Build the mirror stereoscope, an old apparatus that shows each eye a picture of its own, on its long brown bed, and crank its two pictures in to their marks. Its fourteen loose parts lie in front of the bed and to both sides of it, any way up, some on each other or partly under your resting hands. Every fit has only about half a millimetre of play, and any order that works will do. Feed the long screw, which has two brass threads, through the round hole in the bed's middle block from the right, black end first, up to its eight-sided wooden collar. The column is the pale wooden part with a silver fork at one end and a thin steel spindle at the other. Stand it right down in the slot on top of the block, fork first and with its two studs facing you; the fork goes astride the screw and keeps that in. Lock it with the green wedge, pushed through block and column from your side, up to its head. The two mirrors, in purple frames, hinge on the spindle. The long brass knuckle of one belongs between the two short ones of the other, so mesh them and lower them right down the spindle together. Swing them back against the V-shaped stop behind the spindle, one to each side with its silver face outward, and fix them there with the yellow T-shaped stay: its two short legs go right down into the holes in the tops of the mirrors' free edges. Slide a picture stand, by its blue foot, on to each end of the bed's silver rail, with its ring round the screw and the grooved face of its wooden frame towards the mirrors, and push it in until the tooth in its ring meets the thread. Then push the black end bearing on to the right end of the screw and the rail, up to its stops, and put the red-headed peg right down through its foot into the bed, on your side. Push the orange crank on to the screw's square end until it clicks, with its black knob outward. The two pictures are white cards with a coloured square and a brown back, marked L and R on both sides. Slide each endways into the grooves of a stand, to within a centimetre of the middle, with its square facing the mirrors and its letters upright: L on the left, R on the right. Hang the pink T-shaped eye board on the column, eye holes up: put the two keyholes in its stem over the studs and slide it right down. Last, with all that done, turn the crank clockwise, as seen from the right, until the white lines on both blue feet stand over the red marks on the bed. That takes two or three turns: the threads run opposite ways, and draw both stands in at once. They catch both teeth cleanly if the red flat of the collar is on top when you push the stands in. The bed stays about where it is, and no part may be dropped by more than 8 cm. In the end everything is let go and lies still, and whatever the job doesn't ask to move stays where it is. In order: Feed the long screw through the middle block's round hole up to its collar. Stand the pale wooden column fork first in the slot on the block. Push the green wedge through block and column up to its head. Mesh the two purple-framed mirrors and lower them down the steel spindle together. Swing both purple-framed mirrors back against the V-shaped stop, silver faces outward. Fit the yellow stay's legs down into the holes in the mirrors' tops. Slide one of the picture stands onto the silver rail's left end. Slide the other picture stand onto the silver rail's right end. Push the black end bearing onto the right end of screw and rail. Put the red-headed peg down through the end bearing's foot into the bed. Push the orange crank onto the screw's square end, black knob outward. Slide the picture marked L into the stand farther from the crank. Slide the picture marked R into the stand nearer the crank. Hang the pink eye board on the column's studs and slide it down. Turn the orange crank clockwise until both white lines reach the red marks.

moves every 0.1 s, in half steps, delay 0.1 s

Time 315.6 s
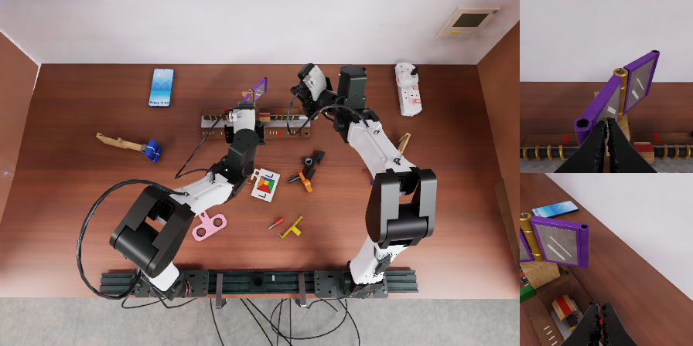C572 R523679370430541559560488579000 L490682357502520598600498499000

R466516501497504498500 L479530506494510506500
R460524495494504498500 L482544509490510508500
R459522497494506498500 L487534520491510506500
R461516501496506499500 L491526528495512504500
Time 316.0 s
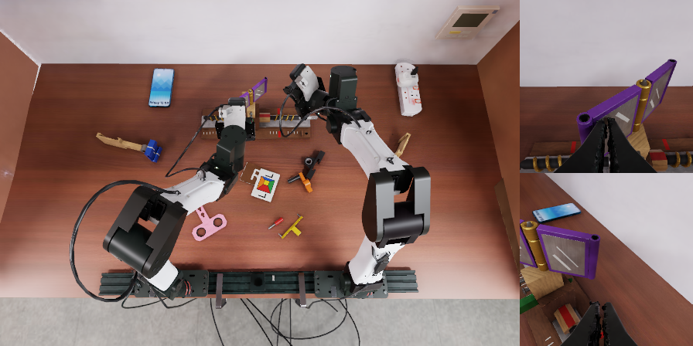C572 R517679371430541559559487580000 L485681359504520598600498496000

R462518499496506499500 L494526530495512504500
R461516501496506499500 L499526533495512504500
R468516505496506499500 L502532533492510504500
R473518511496506499500 L502536533491510506500
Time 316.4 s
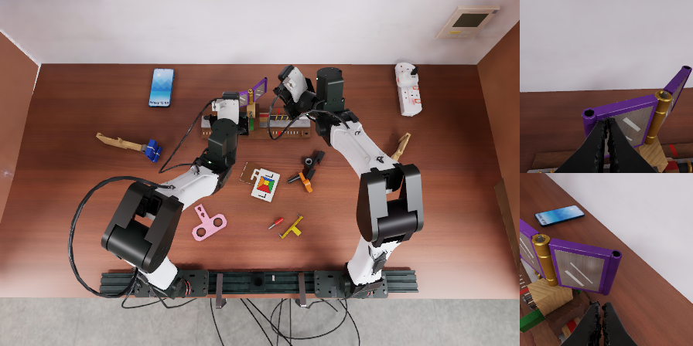C572 R510681370430541559559487580000 L482680363508519598600498492000

R479516517497506501500 L505536532491510506500
R482514519498506499500 L507538533491510506500
R484512516497506498500 L511538534492512504500
R487508513 L511538534492512504500
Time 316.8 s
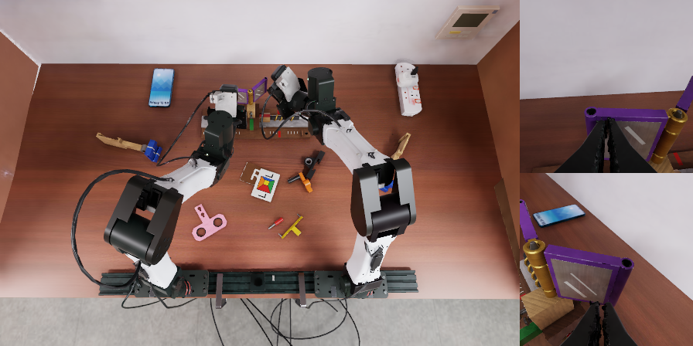C572 R506683373431541559560487579000 L481680368511519598599498489000

R491506511 L513540531489510505500
R494510508496504499500 L515538527489510505500
R497510505494504498500 L514538519492508504500
R495510504494502498500 L512538515492506504500
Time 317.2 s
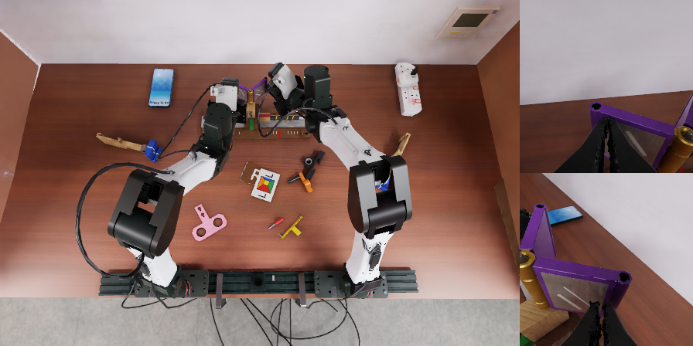C572 R505683375431541560560487579000 L482680373515520597599498485000

R494506506 L510540514492504504500
R489502502497500501500 L512536515492504504500
R488500497498498503500 L512538515492504504500
R489502495 L508536510492504504500
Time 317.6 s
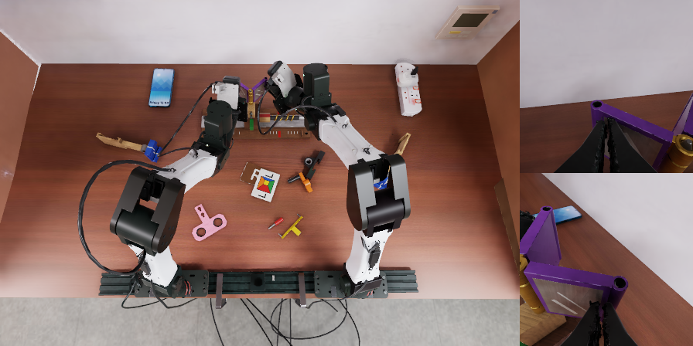C572 R505683376431541560560487579000 L483680374517519597599499483000

R492504494 L503534502493504503500
R492504494 L502534501492502502500
R492504494 L502534501492502502500
R492504494 L502534501492502502500
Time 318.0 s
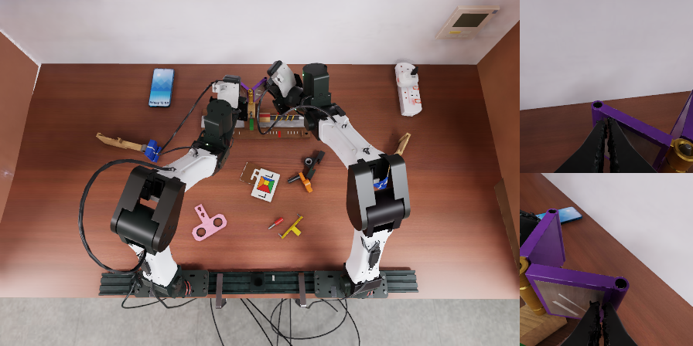C572 R504683376431541560560487579000 L484680374518519597598499482000

R492504494 L502534501492502502500
R493504496 L502534501492500502500
R495504497 L502534501491500503500
R498504499 L502534501493500503500
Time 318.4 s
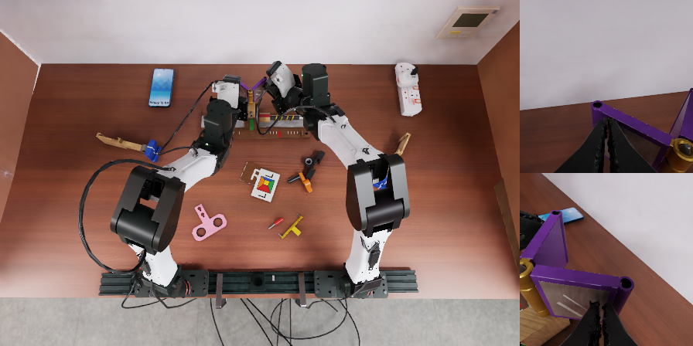C572 R504683375430541559560488579000 L484680374518520596598499482000

L502528501
L502518501
L502506501
hold
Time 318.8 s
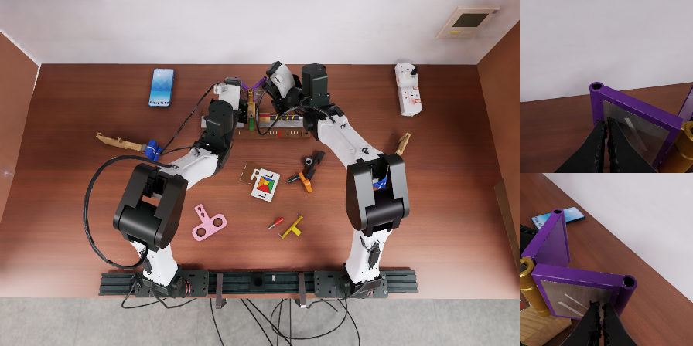C572 R503683375430541559560489579000 L484684374518523596598499482000

hold
R521492487 L496494481
R536484478504500498500 L493488467
R546480471 L490486457
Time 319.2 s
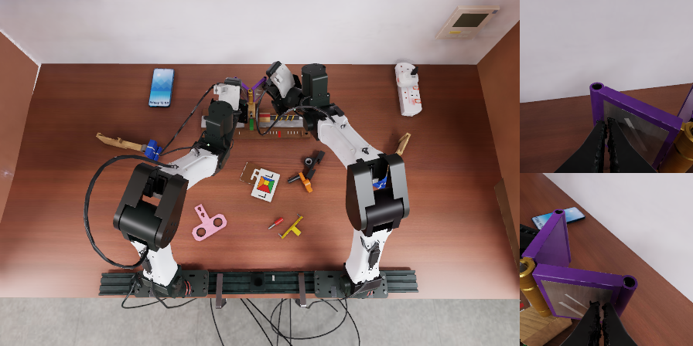C572 R503684375430541558560489580000 L484685374518523596598499482000

R544474474 L493468467
R546462475508502498500 L496456466508500498500
R541464472507502497500 L496462463507502497500
R539470471 L495470461
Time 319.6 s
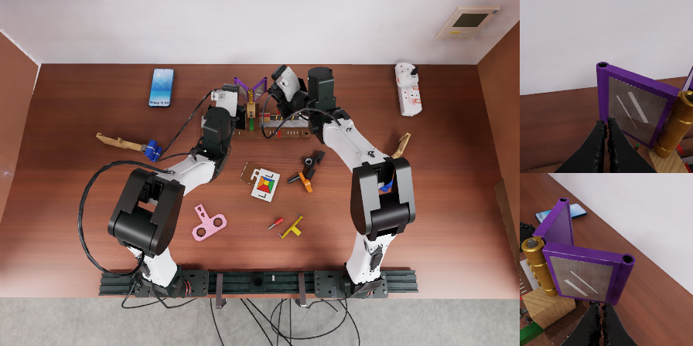C572 R507684372430542558559490580000 L482686370518524595598500482000

R537474474 L499468466506502499500
R533480479 L501468474507500497500
R529482478 L499472476
R526484479503502499500 L497476476
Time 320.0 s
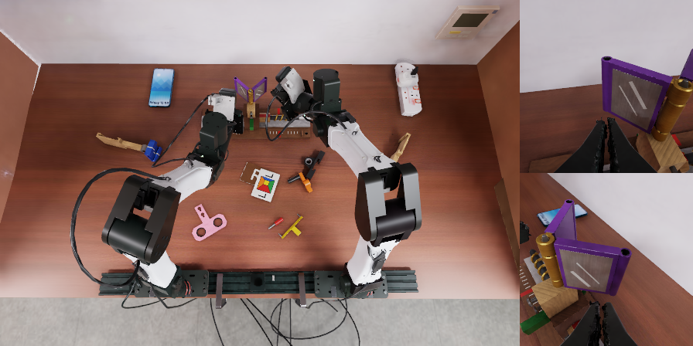C572 R510682370430541558559489580000 L481685366518524595598500482000

R526482479 L495478475503502499500
R525480481502502501500 L492476476
R524478485 L494474479
R522478486 L499478483
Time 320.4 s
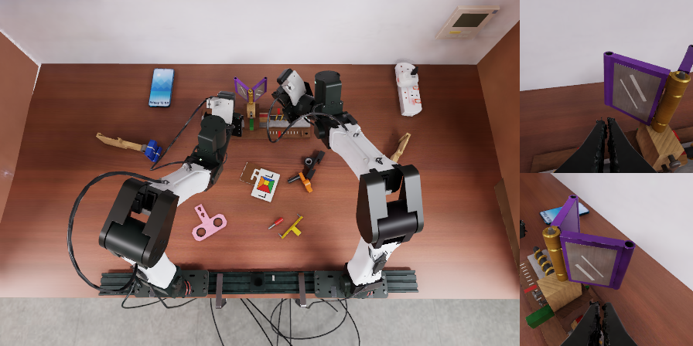C572 R510682368429542557559490580000 L480685364518524595598500482000

R521480487 L500478486
R521482487 L502478487
R522480488 L502478487
R522480488 L501478488
R517482492 L501480491
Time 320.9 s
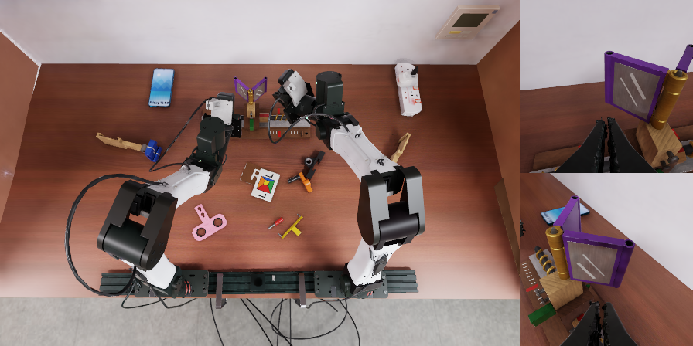C572 R511681367429541558559490580000 L480684363518523596598499482000

R509492494 L502490494
R503504495 L501500496
R502508497 L501504498
R503504499
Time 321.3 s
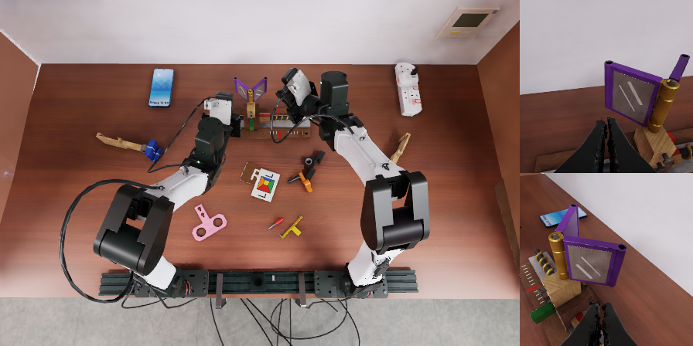C572 R513679367430540559560489579000 L479682362518522596598499481000

hold
hold
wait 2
R523494491498504499500 L518492498498506506540
R546490482495506497500 L537486496498514513540
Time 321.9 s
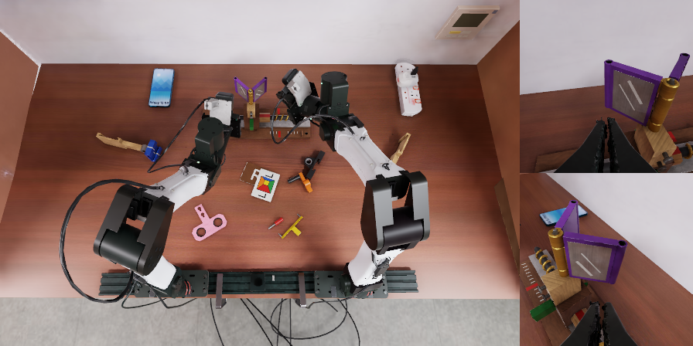C572 R513680366430541559560489579000 L479682362518523596598500481008

R568482471493510496500 L552482491499522519540
R573476467495512497500 L562472486501526520522
R564478466497510498500 L557470487503524521513
R562484462495510497500 L556474485503524521500
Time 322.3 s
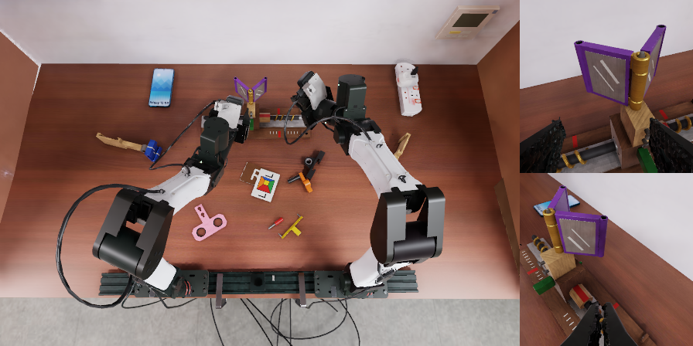C572 R525677362435546561565492576000 L485685359524532592595508472058

R562492457492510497500 L555478482503526521500
R558494457492508497500 L552480480501526520500
R557492454492508497500 L552482477501526520500
R556494448492508497500 L551484474504528519500
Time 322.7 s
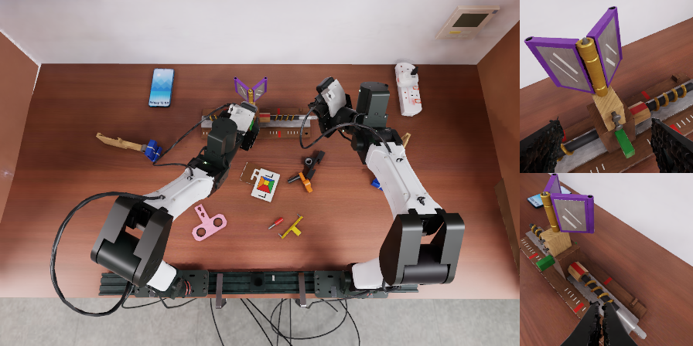C572 R536675354440550562570495571000 L491687354531540586589518459060

R552496451492508497500 L548484475504526519500
R550496447494510498500 L548486472502528518500
R548500443491510499500 L549486470501528520500
R545504443491510499500 L548478472503528517500
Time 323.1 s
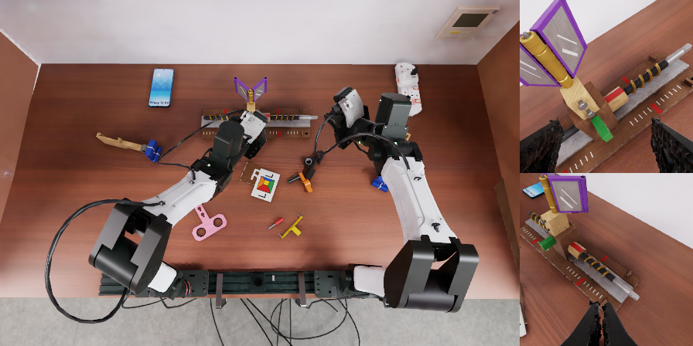C572 R546674345445554563574498567000 L497690348537548579580526446060

R542504441491510499500 L549474473506528516500
R541508436490510501500 L549472470506530516500
R537508438490508501500 L548474472506528516500
R534508438492510502500 L547472469507530514500
